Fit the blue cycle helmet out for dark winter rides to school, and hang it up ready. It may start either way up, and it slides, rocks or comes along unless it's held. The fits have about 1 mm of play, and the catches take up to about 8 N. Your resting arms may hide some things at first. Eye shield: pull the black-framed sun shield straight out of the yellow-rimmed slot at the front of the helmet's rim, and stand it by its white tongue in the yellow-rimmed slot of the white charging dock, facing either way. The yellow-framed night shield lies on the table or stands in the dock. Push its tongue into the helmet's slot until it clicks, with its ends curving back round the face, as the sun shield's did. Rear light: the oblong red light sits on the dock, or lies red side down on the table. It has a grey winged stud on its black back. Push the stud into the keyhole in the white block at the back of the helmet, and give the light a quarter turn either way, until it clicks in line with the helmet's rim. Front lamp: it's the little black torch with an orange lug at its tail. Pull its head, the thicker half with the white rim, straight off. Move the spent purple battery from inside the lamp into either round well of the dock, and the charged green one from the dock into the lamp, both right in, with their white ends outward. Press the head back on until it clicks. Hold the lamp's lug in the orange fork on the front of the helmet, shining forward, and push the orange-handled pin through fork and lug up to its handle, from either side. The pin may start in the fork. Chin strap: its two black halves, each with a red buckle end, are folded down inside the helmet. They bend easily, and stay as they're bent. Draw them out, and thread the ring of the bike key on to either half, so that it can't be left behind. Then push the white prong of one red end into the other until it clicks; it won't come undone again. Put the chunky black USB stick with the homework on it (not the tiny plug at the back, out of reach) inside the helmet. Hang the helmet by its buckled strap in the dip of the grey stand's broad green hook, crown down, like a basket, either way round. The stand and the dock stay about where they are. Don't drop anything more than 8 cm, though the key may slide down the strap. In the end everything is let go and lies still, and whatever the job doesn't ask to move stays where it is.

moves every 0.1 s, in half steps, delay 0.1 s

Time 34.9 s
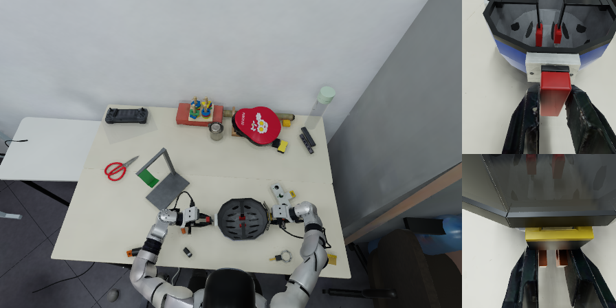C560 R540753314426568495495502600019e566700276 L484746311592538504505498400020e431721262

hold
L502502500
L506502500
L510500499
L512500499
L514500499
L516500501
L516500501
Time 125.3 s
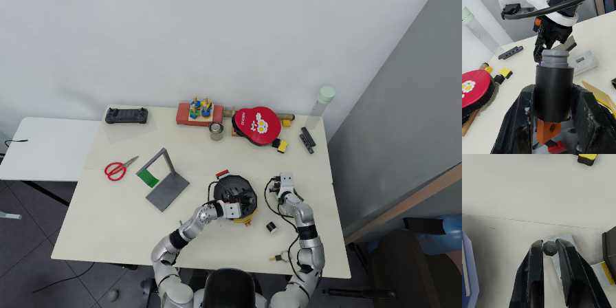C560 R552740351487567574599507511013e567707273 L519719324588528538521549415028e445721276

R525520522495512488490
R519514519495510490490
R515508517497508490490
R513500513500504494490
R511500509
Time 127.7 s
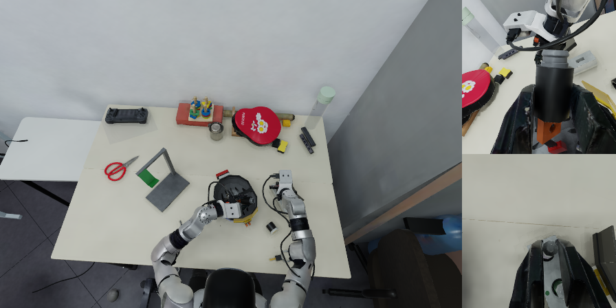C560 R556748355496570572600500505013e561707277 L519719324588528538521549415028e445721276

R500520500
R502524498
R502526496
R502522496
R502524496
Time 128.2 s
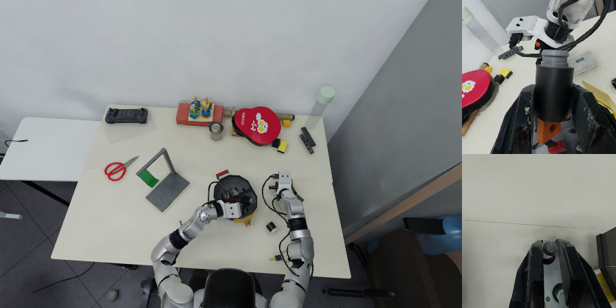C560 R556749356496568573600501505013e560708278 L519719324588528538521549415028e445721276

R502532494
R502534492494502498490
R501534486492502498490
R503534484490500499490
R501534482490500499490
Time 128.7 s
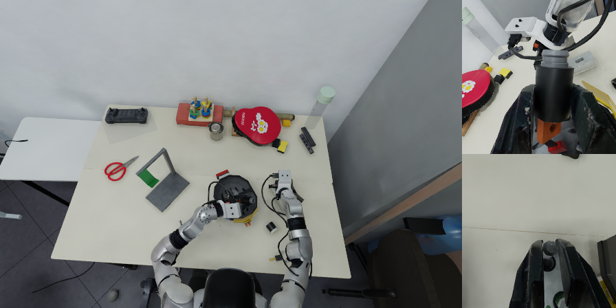C560 R556749358496566575600500505013e559708278 L519719324588528538521549415028e445721276

R503534482488500499490
R501534482488500499490
R501534482488500499490
R501532482490500501490
R503532482490502501490
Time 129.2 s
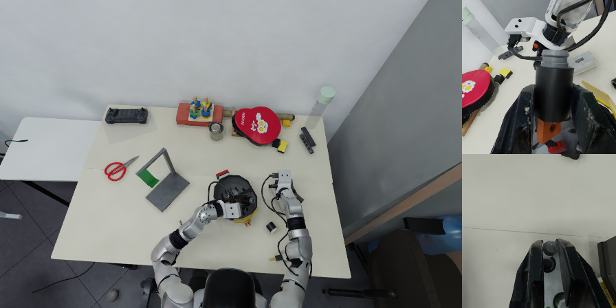C560 R556749358496566575600500505013e559708278 L519719324588528538521549415028e445721276

R501530482490500501490
R503532482490502501490
R501532482490500501490
R503532482490500499490
R503532482490500499490
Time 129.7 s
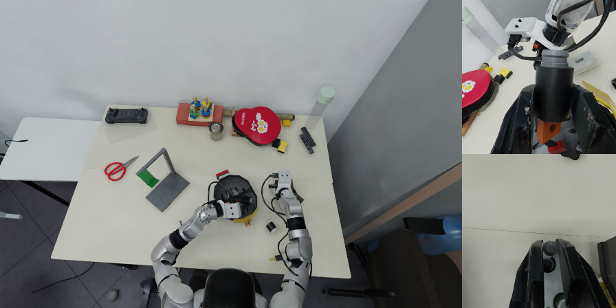C560 R555749358496566575600500505013e559708278 L519719324588528538521549415028e445721276

R503532482490502501490
R503532482488502501490
R501530482488500501490
R503514482488500501490
R503498480490500501490
R503484480490500501490
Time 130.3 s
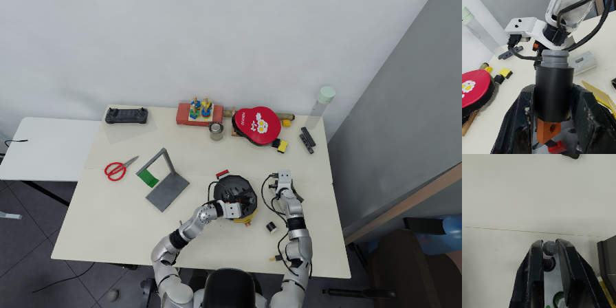C560 R556749357497568573600499505013e559708278 L519719324588528538521549415028e445721276

R499468486
R498476496
R494486504
R494494506
R496492506
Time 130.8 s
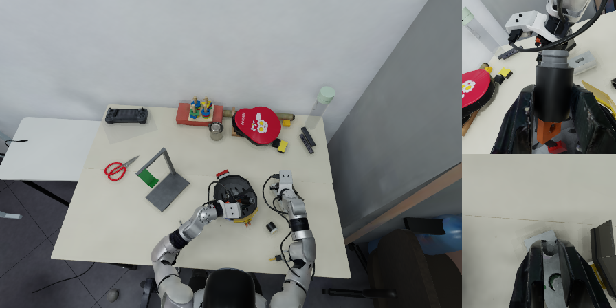C560 R556748354497571570600499505013e561707277 L519719324588528538521549415028e445721276

R498492506
R498492506
R498492506
R496490506
R498492504
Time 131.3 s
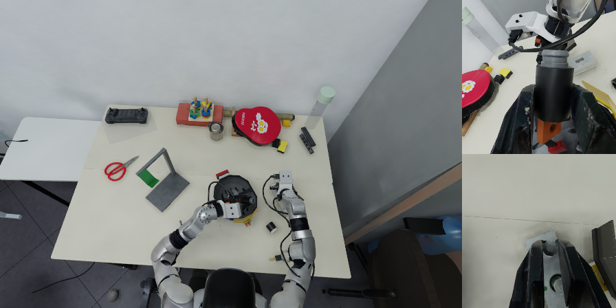C560 R556748355497571571600500504013e561707277 L519719324588528538521549415028e445721276

R498494502
R498496502
hold
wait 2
R500504502
R500510506
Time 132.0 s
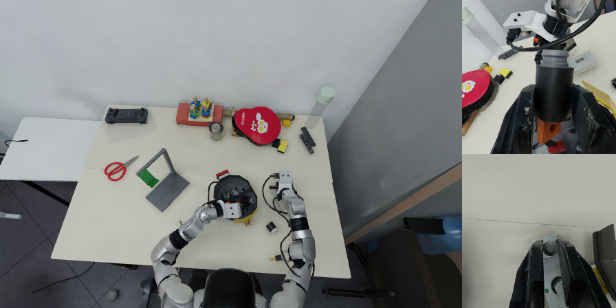C560 R556747355496570571600500505013e561707277 L519719324588528538521549415028e445721276

R500508504
R502506502
R500504500
hold
hold
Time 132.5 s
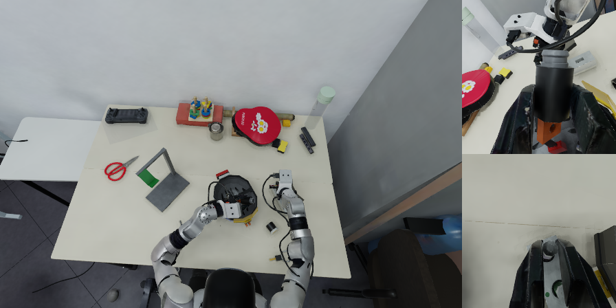C560 R556748356496570572600501504013e560707278 L519719324588528538521549415028e445721276

hold
hold
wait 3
R500502500
R502504502
R500508502
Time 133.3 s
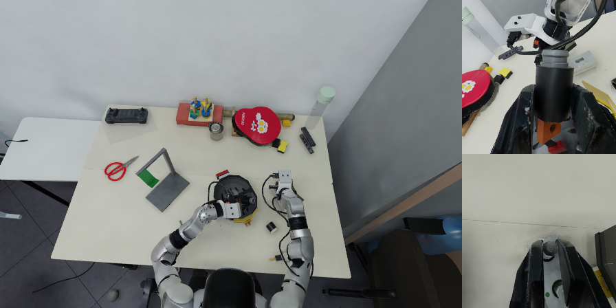C560 R556748356496570571600501505013e560707278 L519719324588528538521549415028e445721276

R502512500
R500516500
R502520500
R502522498
R504526494
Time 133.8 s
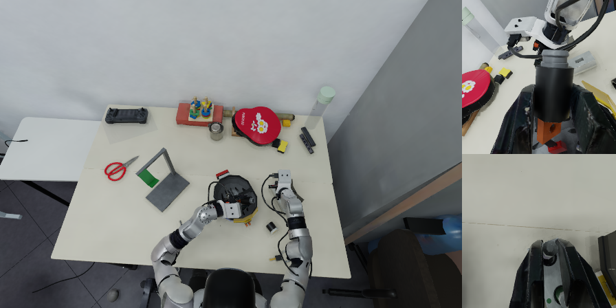C560 R555749357496568573600501505013e559707278 L519719324588528538521549415028e445721276

R504532492
R503534490494502498490
R503534486492502498490
R503534482490500499490
R503534482490500499490
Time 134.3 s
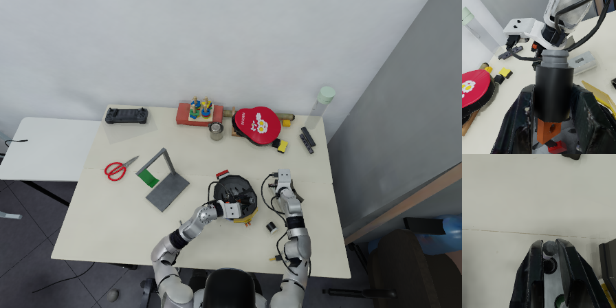C560 R555749359496566575600501504013e558707279 L519719324588528538521549415028e445721276

R503534482490500499490
R503534482490502499490
R503534482488502499490
R503534482488500501490
R503534480488500501490
R503534480490500499490
R503534480490500499490
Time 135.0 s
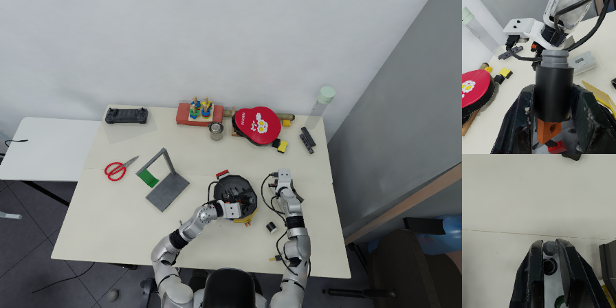C560 R555749359496566575600500505013e557707279 L519719324588528538521549415028e445721276

R503534480488500499490
R503532482488502501490
R503532482488502501490
R503530482490500499490
R503530482490500499490
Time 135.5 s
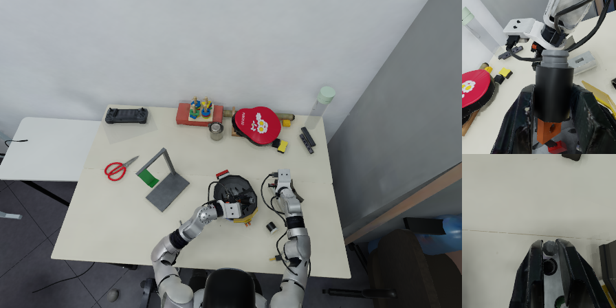C560 R555749359496566575600500505013e557707279 L519719324588528538521549415028e445721276

R503530482490500499490
R503532482490502499490
R503530482490502499490
R503530482490500501490
R503532482490500501490
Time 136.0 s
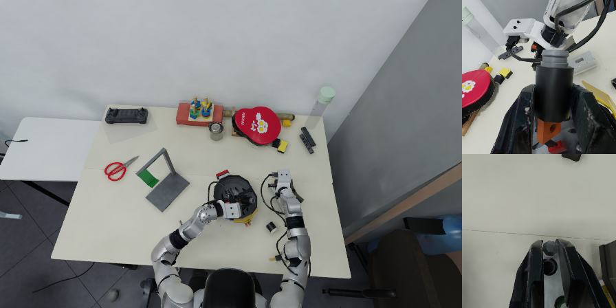C560 R555749359497566575600500505013e558708279 L519719324588528538521549415028e445721276

R503532482490500501490
R503516480490502501490
R505502480490502501490
R503490480490500501490
R503478486492500500490
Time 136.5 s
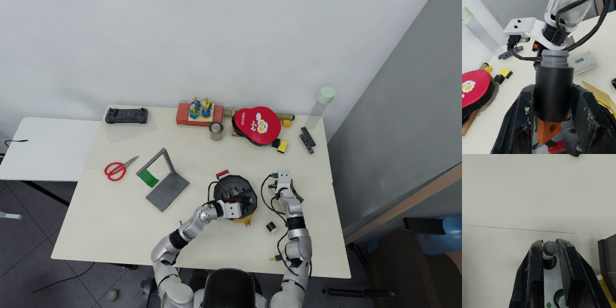C560 R556749356497569572600499505013e559707278 L519719324588528538521549415028e445721276

R502484494
R498492502
R498492506
R498492506
R500492506
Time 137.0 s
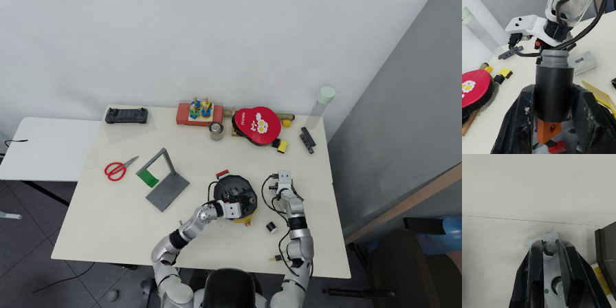C560 R556749355497571570600499505013e560707278 L519719324588528538521549415028e445721276

R500492506
R500492504
R498490506
R498490504
R502494504
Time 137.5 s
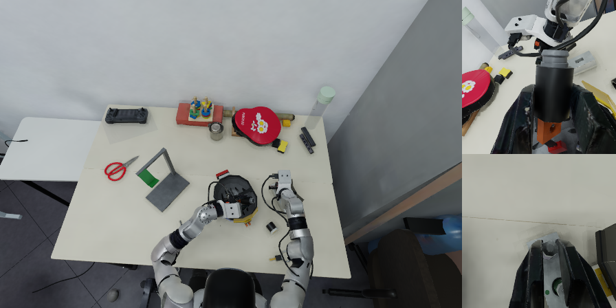C560 R556749355497571571600499505013e560707278 L519719324588528538521549415028e445721276

R500494502
hold
hold
hold
hold
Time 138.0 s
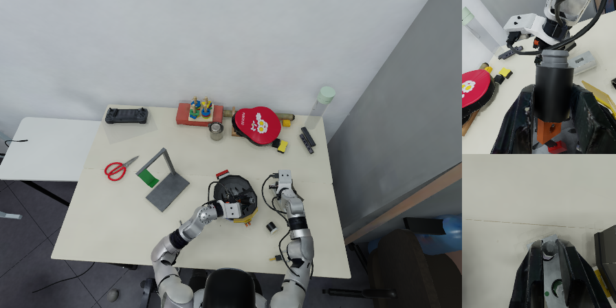C560 R556748356497570571600500505013e560707278 L519719324588528538521549415028e445721276

R500500500504498504490
R500502500506494506490
R500500500506494504490
hold
hold
R500504498
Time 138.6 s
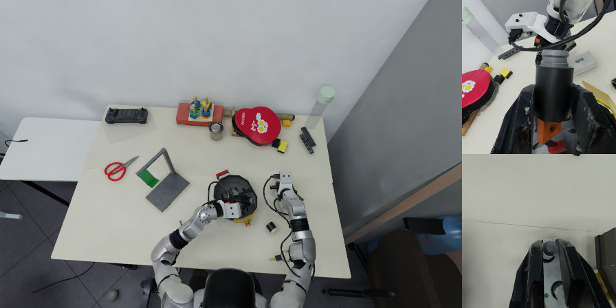C560 R556748356493568573600502507013e561708277 L519719324588528538521549415028e445721276

R502506498
R502504500
hold
hold
hold
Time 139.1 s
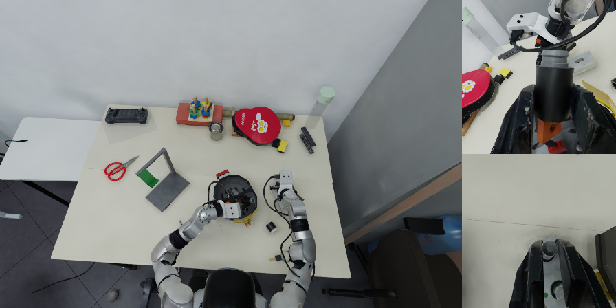C560 R556748356493568573600502507013e561708277 L519719324588528538521549415028e445721276

hold
R498500500
R498502500
R498506500
R498510500
R500518500
R502522498
R502520498
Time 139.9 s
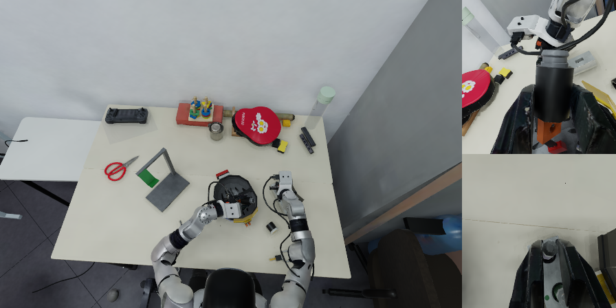C560 R556750356493567573600502507013e561709277 L519719324588528538521549415028e445721276

R500520498
R500520500
R500520500
R502514500
R502506498
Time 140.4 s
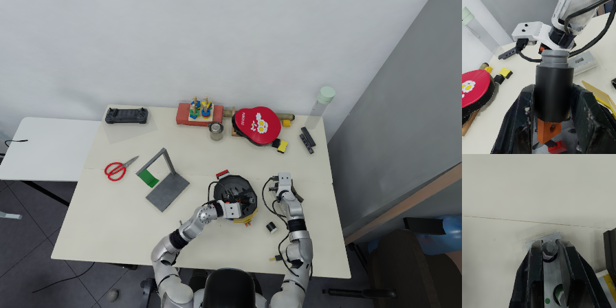C560 R556753356494568573600502507013e560710277 L519719324588528538521549415028e445721276

R500504498
hold
hold
hold
R500502498498500502518
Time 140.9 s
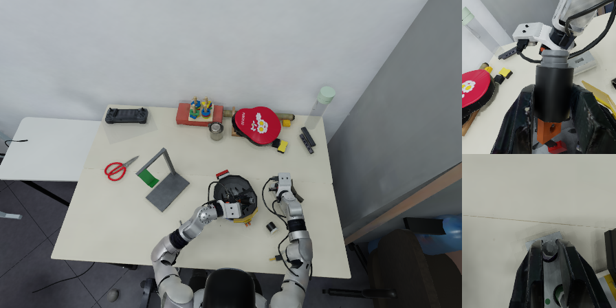C560 R556754356493568573600502507013e559710277 L519719324588528538521549415028e445721276

R500502498498500502518
R500502500498500500513
hold
hold
hold
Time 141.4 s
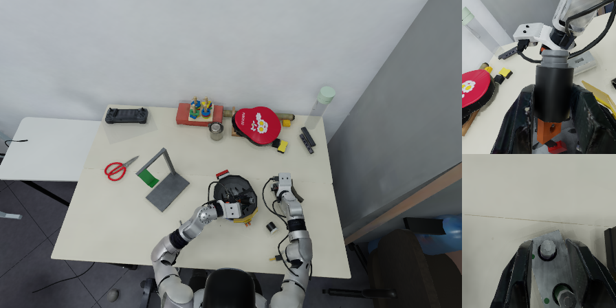C560 R556754356493568573600502507029e560709277 L519719324588528538521549415028e445721276

hold
R500482496
R502464494
R505470478486502503500
R510488463468506504500
R513504455458508505500
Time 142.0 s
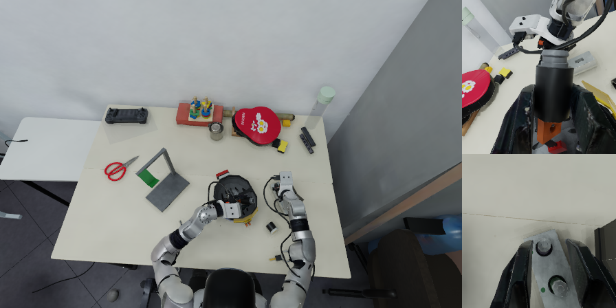C560 R557749353495573568600501506029e560706278 L519719324588528538521549415028e445721276

R517518455458508503500
R514526461466506502500
R516528471480504499500
R515526481492502498500
R507522488
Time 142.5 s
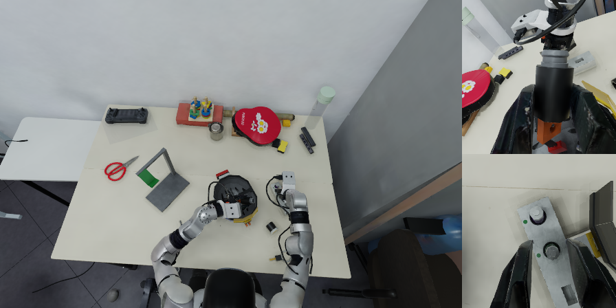C560 R559752347495585552600504502029e557701281 L519719324588528538521549415028e445721276

R504518494
R500514498
R500516502
R500516500
R502514498498502500476
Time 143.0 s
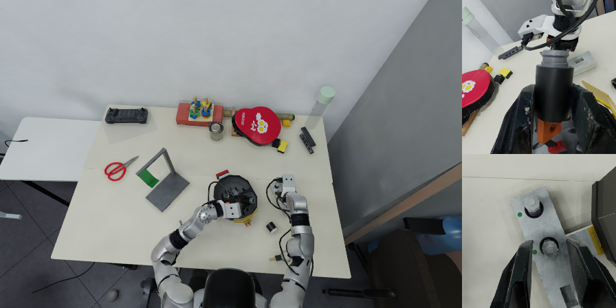C560 R559755346495585552600504503029e558703280 L519719324588528538521549415028e445721276

R504508498500502498476
R506506498498502498489
R502504498500500500493
R506506498498502500493
R502504498500500500493
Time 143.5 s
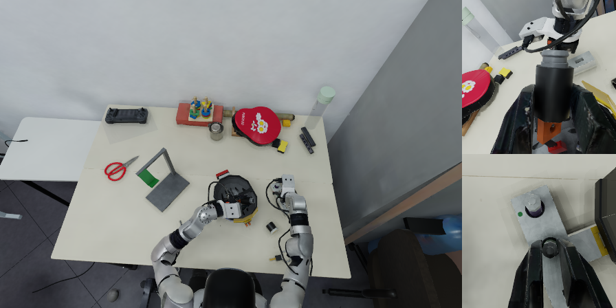C560 R559756346495585552600504502014e558703280 L519719324588528538521549415028e445721276

R504504498
R502504498
R504504498
R502504498
R502504498
R502504498
R502504498
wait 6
R502486498
R502470498
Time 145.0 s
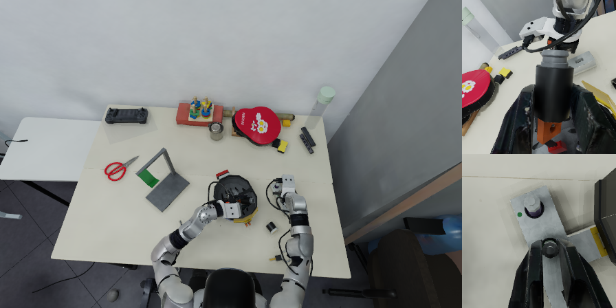C560 R559756346495585552600504502014e559703280 L519719324588528538521549415028e445721276

R500458498
R496444504
R480434493511488509490
R467430478519478519490
R450418471526468526490
